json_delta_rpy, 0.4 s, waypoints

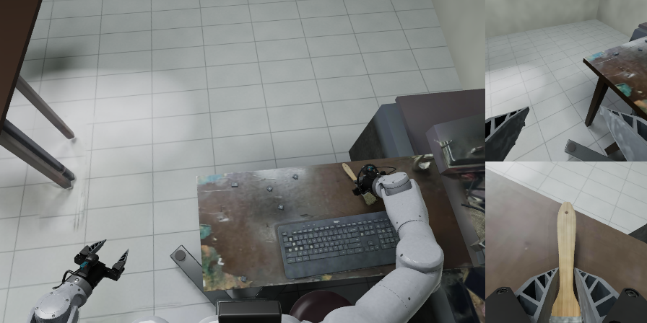R 525 -456 35, 47 18 -86, 49 -87 9, 16. L 255 402 189, 76 -30 -58, -38 -93 -1, 78. Camera 76 21 1251, 40 -2 -91, -2 -100 1

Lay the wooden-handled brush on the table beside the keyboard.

{"right": {"position": {"x": 0.6, "y": 1.6, "z": -8.3}, "rotation": {"roll": 0.1, "pitch": 0.1, "yaw": 0.1}, "grip": 0.00}}
